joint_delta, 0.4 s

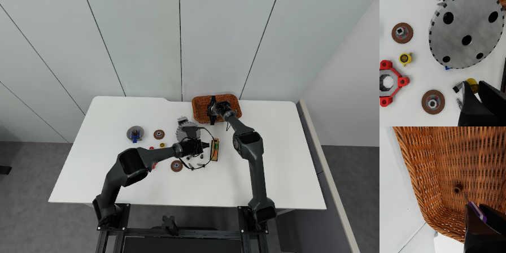R joints 17 139 -111 -1 37 103, 571 -137 74, 51 15 -85, -86 2 -52, 14. L joints -58 122 -88 34 54 -83, 319 -25 120, 43 8 -90, 9 -99 -4, 17. Camera -117 -13 1014, 52 -1 -85, 2 -100 2

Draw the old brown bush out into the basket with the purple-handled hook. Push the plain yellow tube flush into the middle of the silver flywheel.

R500500500500500500486 L520565413599532419483
